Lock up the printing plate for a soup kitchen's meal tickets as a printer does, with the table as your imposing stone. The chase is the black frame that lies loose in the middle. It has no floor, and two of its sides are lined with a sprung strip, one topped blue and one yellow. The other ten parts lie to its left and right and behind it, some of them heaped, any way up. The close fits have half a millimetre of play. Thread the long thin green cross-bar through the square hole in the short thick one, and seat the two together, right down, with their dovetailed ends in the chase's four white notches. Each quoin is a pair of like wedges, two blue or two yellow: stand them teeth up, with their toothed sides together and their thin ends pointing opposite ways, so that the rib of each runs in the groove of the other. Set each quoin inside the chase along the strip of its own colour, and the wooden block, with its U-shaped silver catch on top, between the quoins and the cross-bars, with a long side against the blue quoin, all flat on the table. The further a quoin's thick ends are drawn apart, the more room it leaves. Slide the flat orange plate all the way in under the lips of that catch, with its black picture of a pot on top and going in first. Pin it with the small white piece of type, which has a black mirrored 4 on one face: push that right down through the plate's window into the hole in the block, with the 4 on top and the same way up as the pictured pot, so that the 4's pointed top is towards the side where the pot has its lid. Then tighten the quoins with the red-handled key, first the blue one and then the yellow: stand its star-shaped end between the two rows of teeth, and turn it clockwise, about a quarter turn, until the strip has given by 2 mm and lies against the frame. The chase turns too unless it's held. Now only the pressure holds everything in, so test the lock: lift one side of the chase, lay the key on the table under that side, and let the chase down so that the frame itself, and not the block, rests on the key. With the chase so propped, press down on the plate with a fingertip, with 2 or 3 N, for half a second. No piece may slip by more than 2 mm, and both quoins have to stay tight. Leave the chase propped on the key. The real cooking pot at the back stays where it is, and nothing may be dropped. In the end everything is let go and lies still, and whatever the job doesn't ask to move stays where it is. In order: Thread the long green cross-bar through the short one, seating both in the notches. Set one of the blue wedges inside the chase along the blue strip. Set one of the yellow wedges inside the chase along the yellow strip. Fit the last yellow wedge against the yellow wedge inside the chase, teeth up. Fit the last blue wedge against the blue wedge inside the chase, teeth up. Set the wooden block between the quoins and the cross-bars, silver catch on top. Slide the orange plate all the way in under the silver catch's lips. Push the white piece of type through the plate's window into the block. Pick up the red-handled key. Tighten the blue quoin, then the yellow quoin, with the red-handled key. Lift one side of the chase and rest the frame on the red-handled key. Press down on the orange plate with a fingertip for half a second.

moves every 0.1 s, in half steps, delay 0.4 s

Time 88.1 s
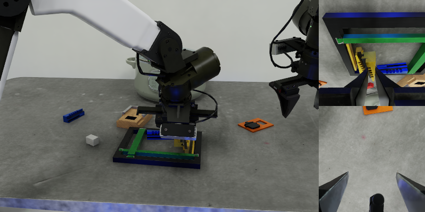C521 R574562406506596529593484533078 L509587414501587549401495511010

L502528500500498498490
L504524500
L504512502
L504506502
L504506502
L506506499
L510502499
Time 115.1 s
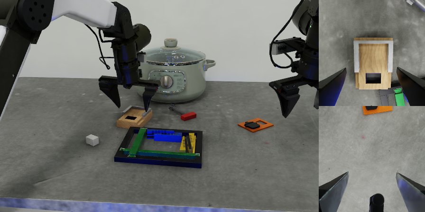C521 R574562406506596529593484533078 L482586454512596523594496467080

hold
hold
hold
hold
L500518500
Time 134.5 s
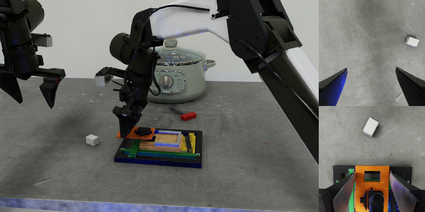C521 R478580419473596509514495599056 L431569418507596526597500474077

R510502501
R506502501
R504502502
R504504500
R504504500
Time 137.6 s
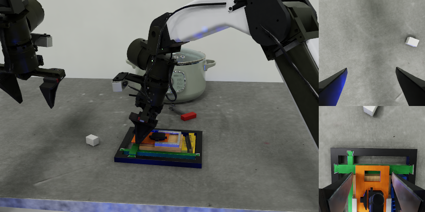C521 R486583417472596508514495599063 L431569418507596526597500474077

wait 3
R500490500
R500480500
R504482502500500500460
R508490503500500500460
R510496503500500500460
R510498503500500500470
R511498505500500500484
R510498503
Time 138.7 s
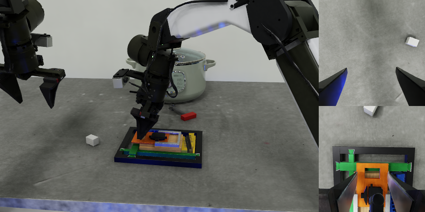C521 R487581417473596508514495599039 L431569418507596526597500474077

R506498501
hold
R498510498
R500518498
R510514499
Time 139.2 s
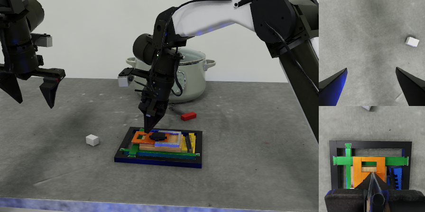C521 R490580419474596508514495599000 L431569418507596526597500474077

R518504500
R516504498
R516504498
R514504497
R516504496
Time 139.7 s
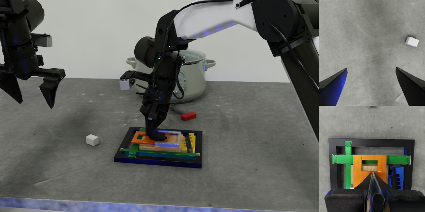C521 R491582418473596509514495599000 L431569418507596526597500474077

R516504498
R514504499
R512504497
R512504497
R512504499
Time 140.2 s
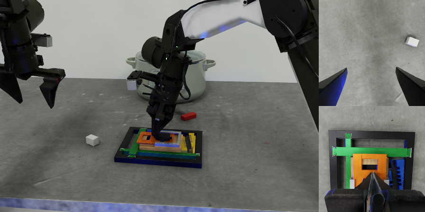C521 R495582417473596509514495599000 L431569418507596526597500474077

R508504499
R504504500
R504504500
R504504500
R504504500
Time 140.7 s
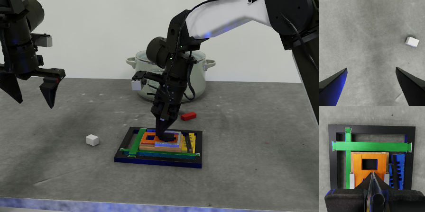C521 R497582417473596508514495599000 L431569418507596526597500474077

R504504498
R502504500
R502504500
R502504500
R502502500
hold
R498498500 L480488482500492498500
R494492501 L460478464500484496500
R492488501 L451472449497480494500
R492488501 L470484461497486494500
R492470501 L470486461497488494500
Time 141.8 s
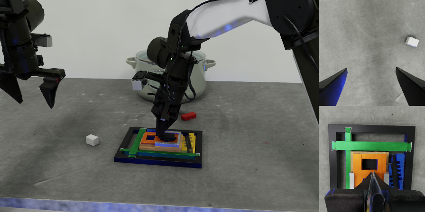C521 R497582417472596508513495599000 L430568418507596527597500475077

R490450499 L461480456497486494500
R460462500506508516530 L473486467498490496500
R432482501509518525530 L494496484
R410494503511524533520 L506500497
R406492505514526537500 L504500498
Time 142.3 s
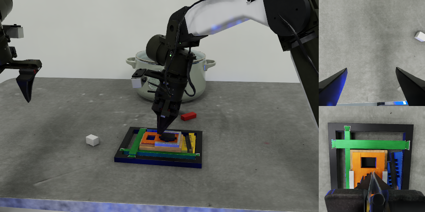C521 R498579418475597508514496599000 L419562410506596528600497491077

R406488509514528539500 L504500498
R407486513514528539500 L504500498
R409486513514526537500
R417486512514524535500
R439486510511518525500
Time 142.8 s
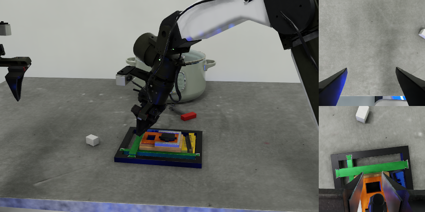C521 R485580418464591519530492595029 L417561407506596528600496494077

R449486509508516523500
R451486509508514521500
R452486505508512519500
R458486504506510518500
R464484506506508516500
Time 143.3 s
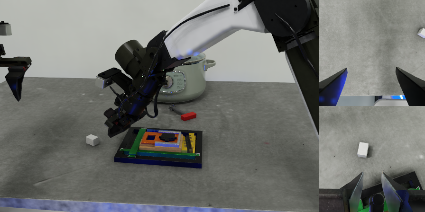C521 R470581419451580534548492587029 L417561407507596528600495493077

R474484505505504512500
R474484501505504512500
R472486501505504514500
R470486501505504514500
R470486503505504514500
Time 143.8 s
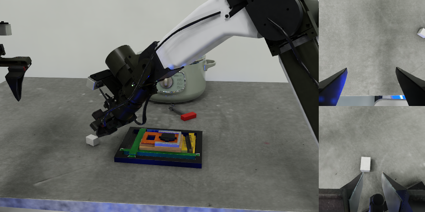C521 R464581420448575541556494582029 L417561407507596528600495493077

R474484503505504512500
R482484502505502508500
R486484499503500508500
R486484499503498508500
R486484499503498506500
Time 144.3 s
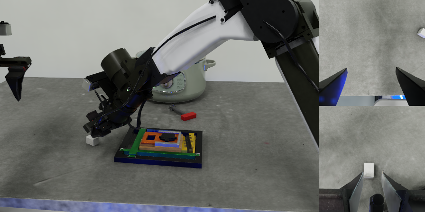C521 R461582420446572544560495580029 L417561407507596528600495493077

R486482501503498506500
R488486499503498506500
R492490501
R496494498
R498496498
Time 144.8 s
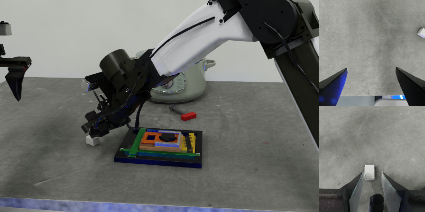C521 R460581421446571545560495580029 L417561407507596528600495493077

hold
hold
R500516498
R498534498
R498536498
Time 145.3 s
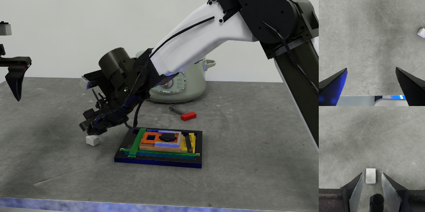C521 R459580421444569546560495580029 L417561407507596528600495493077

R500532498
R500514500
R500508500
R500506500500500498480
R500508500500500498480
R502508500500500498489
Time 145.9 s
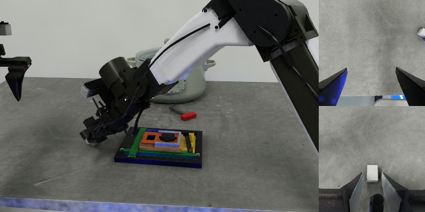C521 R459585420444569546560496580029 L417561407507596528600495493077

R502506500500500498492
R502506500500500498492
R502506500500500498492
R502506500
R502506500
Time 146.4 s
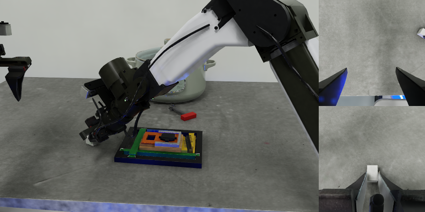C521 R458585420444569546560496580017 L417561407507596528600495493077

R502506500
R502504500
R504498498
R504488498
R504474498
R502458498
R506452501495502513490 L511508527510506497462
R509450505490502523490 L522516556520510494462
R511458505487502527490 L527518572525512491477
R515460509485504530490 L530516575527512491500
R515456507483504534490 L534514577529514491500
R509456505487502531490 L531510567527512491500
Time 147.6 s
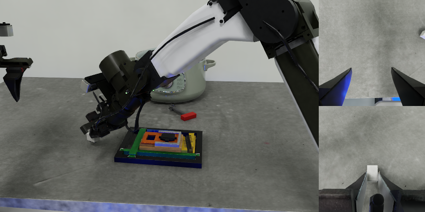C521 R460581419443570543560499580018 L419562409508595530599494491053

R511454505487502533490 L537506565529514491500
R514452503483502536490 L543506568531516491500
R510456503487502529490 L536504555525514491500
R513452507487504531490 L539500552527514491500
R517450504483504536490 L550500555533518489500
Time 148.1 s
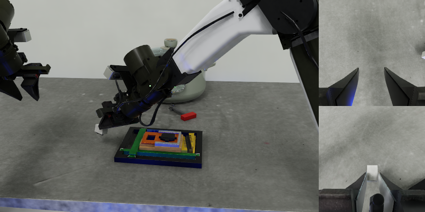C521 R465577420432564536561522576017 L427566425519587546597490480040

R508456503489502529490 L536498543525514491500
R513454507489502529490 L538490540527514491500
R519450504483502536490 L550492541531518489500
R522444502480502540490 L564492538535524486500
R527440505480504542490 L566486536537524486500
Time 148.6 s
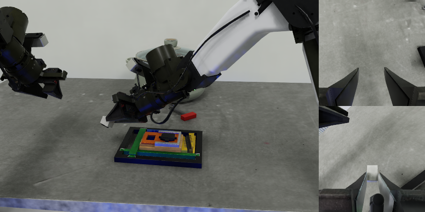C521 R470572420421553530557546569017 L438567437532574559593488465040

R524440504480504542490 L565480526539524486500
R524440502480502542490 L564478518539526486500
R526440503480502542490 L563474506537526486500
R526442503480504542490 L562472500537526488500
R528446501480504540490 L559470490537526488500
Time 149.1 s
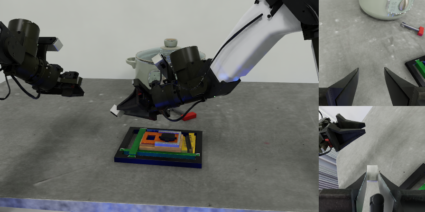C521 R476567421411537526545570555017 L452566443549556567585489448040

R530446501480504540490 L559470482537526488500
R530446501480504540490 L555468470537526486500
R530446501480502540490 L553466465537526486500
R526450499483502536490 L548464457535526486500
R524456498487502531490 L547464449535526488500
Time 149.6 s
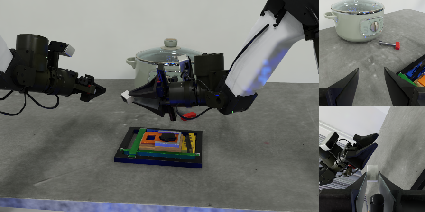C521 R483559422404514526523590537017 L468560441567532567571497430040

R516468498494502519490 L539468446533524489500
R508476499501500510490 L529472451527520491500
R504482502 L522474460523516492500
R504484500 L512484477516510494500
R504486500 L508488481512508497500
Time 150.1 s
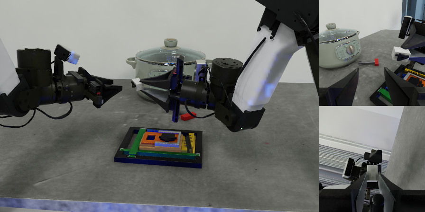C521 R488552422404494528500598521017 L481553429583509555554511417040

R502486500 L508490479510508497500
R502488500 L508494477508508497500
R502492500 L505496487506504497500
R500494500 L508498499
L511500505
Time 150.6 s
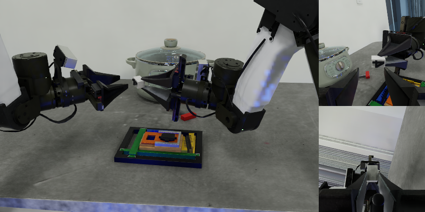C521 R489551422404492528498598521017 L486548421589497546545521413040

L511500509
L511500511
L511500513
L505502510
L501504506
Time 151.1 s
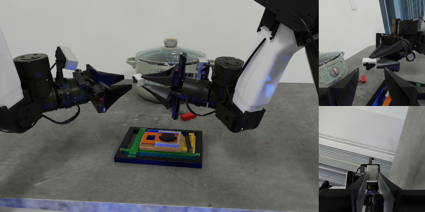C521 R489550422404491528497597522018 L488547418591495542542523412040

L498504504
L498504504
L498504504
L498504504
hold
